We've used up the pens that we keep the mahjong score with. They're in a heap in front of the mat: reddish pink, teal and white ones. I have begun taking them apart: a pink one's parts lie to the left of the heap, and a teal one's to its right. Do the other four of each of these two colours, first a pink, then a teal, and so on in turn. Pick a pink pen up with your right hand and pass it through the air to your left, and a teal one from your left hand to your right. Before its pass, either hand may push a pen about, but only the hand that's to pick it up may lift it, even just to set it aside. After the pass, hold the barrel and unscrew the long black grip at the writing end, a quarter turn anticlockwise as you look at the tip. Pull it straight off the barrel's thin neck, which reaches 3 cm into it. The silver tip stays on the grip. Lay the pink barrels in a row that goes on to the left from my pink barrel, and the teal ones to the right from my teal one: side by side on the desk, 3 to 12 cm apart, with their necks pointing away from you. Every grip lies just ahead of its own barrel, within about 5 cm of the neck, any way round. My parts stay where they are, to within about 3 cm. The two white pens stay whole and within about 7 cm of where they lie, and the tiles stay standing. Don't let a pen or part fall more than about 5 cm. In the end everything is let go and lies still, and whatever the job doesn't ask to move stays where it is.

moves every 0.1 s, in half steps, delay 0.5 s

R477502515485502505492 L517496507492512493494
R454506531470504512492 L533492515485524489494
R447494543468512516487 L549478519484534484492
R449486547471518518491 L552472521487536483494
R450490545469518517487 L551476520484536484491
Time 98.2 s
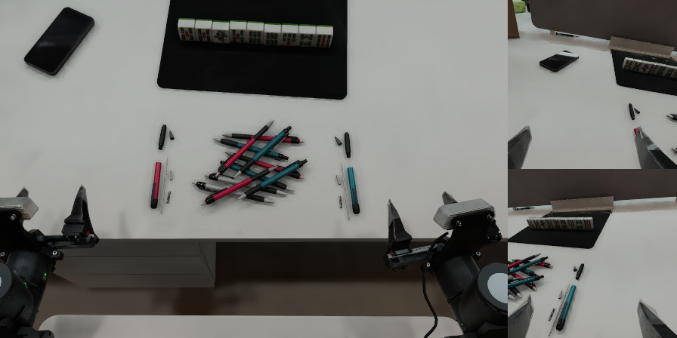C568 R563683310475524594597512523088 L426679312504522597599483499088

R449496544467518517491 L552478519484536484494
R446500540463518515486 L552478519483536485492
R448506537462520513490 L550480518483536485494
R449508535462520510487 L549482515480536486491
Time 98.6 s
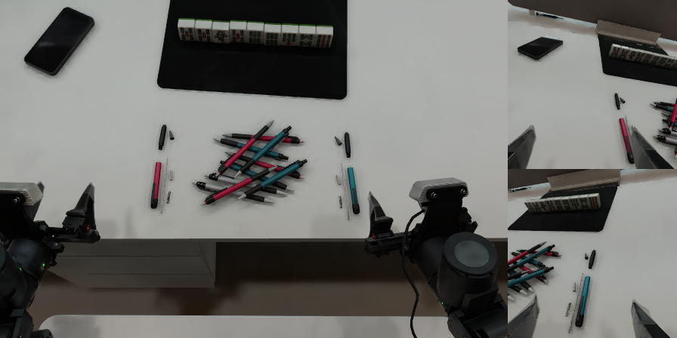C568 R553686315475545586596522517074 L432679315522534591596474487078

R450510533460522509491 L551484512479536485494
R450510531460522509487 L551484512478536487492
R450510531461522507491 L552486510478536487494
R449510528459522506487 L551488509476536486491
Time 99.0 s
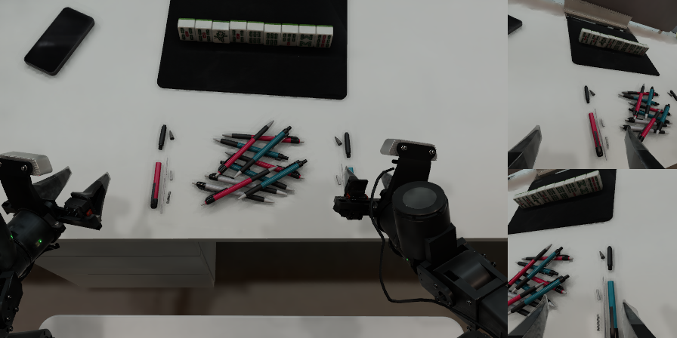C568 R540686324478564574594534499056 L442677320546543578587459471067

R447510527460522504490 L552486507476536486494
R448512525459524503486 L552486507476536486491
R450514522460524502491 L551484504476536486494
R451518520461524500490 L551484504473536487491
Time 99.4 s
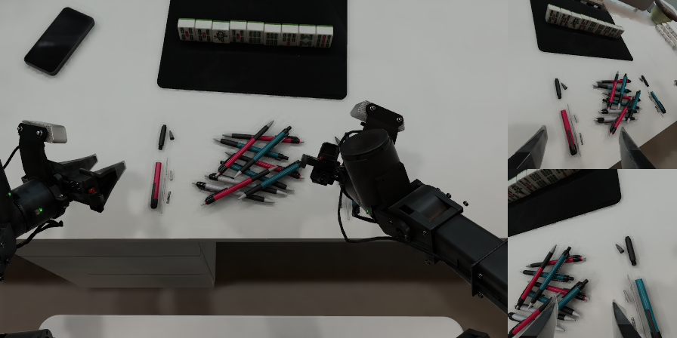C568 R531687331482577561591536481042 L449675323562549562578449463058

R451520520459524499494 L552484503473536487494
R458520517462524498500 L547486500475534488492
R468518511467520497500 L539486497479530488494
R476514505473516495500 L533486496483524490500
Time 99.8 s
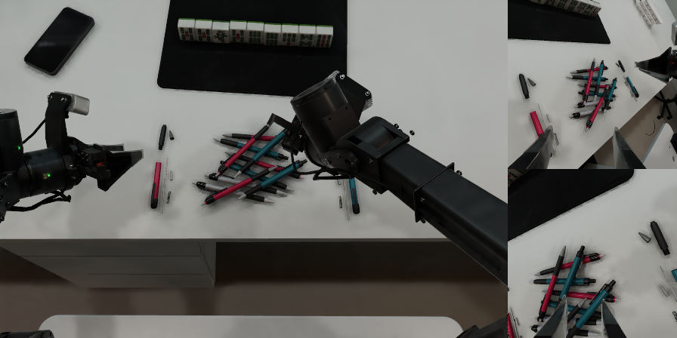C568 R520688338486589543586532461026 L457673326576552540565437459048

R488508497482510494500 L523488493489516491500
R491508495485508494500 L518486492491514492494
R491506499487508495500 L519486495491512492494
R490508501486508496500 L519486495491512492500
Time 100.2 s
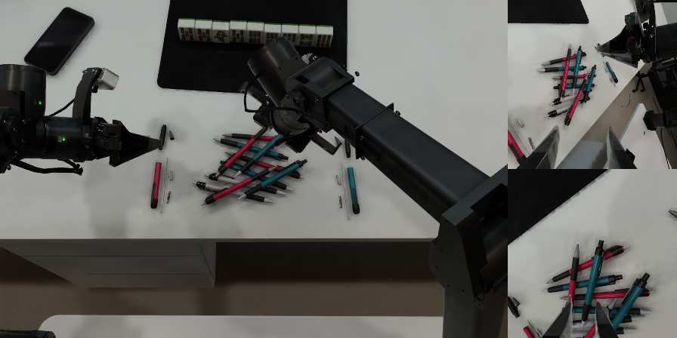C568 R510691344490597524579522443020 L465671329584552516554427458038

R492506498486508496500 L517488494491512492500
R495506497489508496500 L516488496491510492500
R495506497489506496500 L517488494491510492500
R495506497489506496500 L517486494493510491500
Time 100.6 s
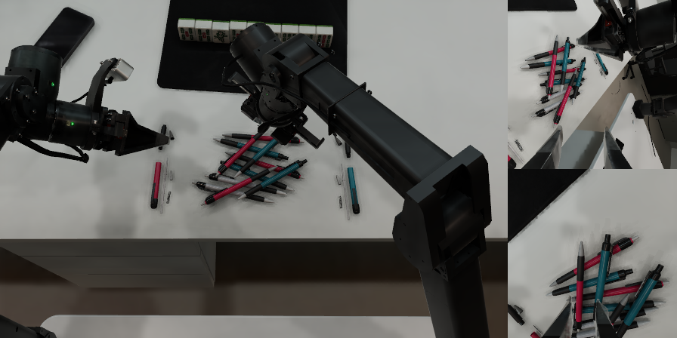C568 R506693346493598516576516437020 L468671330586551506549423459032

R496504495490506497500 L513486494493508491500
R502500492493504496500 L509488493495506492500
R505498491 L507490492497504494500
R504498493 L507490492499502495500
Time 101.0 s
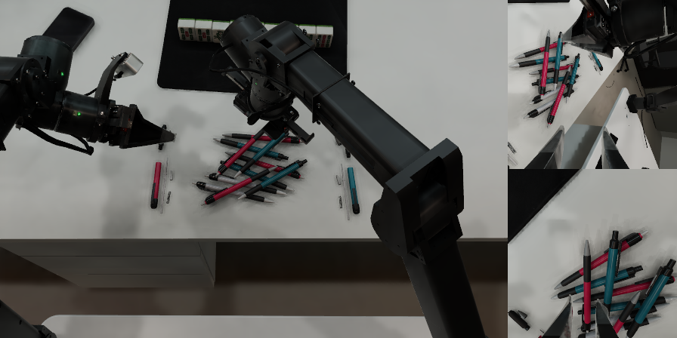C568 R504695347494599510573511433020 L470670330586551499546421460031

R504498493 L506488494499502495500
R504498493 L506490494499502495500
R503498495 L505492496
L504494498
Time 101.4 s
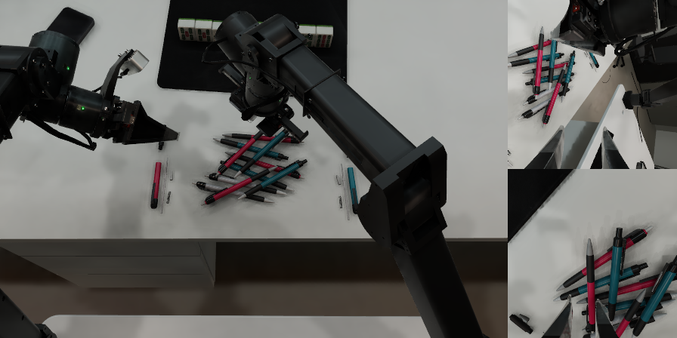C568 R503695348495600507572508431020 L471670330587550495544419461031

L501496498
hold
hold
hold
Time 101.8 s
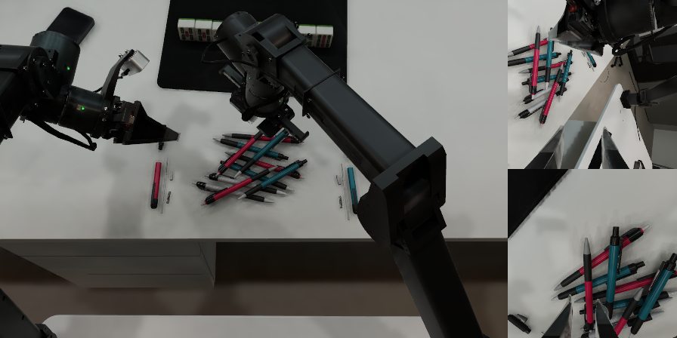C568 R503695347496600506572507431020 L472669330587548494542418461031

R504522509 L504502500
R508544518 L507504500
R507558520 L509504501
R503556518 L509506501
